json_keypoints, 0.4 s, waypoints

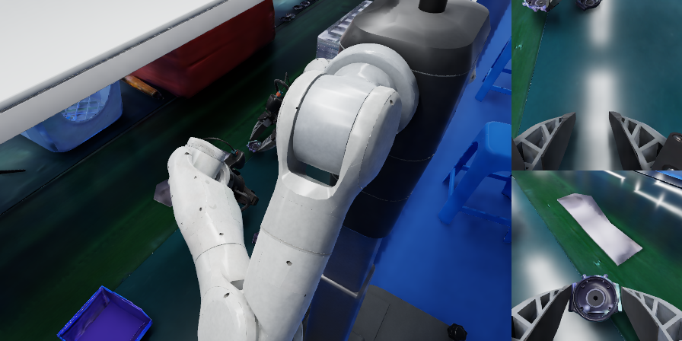R 333 -126 48, 43 64 -64, 83 -56 -1, 49. L 255 63 43, 0 -57 -82, -100 -1 0, 34. Camera -120 550 724, 41 -59 -69, -83 -56 0
{"right": {"points": [281.7, -202.9, 124.3, 304.6, -106.7, 47.9, 361.8, -145.9, 47.2]}, "left": {"points": [255.0, 131.0, 141.5, 228.4, 62.4, 42.9, 282.2, 62.7, 42.9]}}

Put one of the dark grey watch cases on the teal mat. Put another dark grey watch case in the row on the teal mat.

{"right": {"points": [279.9, -197.9, 122.4, 303.5, -103.7, 45.9, 353.8, -135.7, 45.2]}, "left": {"points": [254.8, 138.8, 143.1, 228.6, 69.4, 45.1, 281.9, 70.1, 44.8]}}
